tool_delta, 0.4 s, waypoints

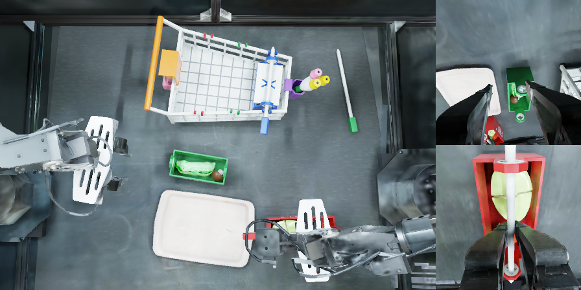R 194 797 -83, 0 100 0, -3 0 100, 5. L -180 725 55, 21 98 -3, 16 -1 99, 40. Camera 862, 1 99 14, 100 -1 0

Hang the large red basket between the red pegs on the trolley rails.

R501501468500499500495 L499500500500500500501
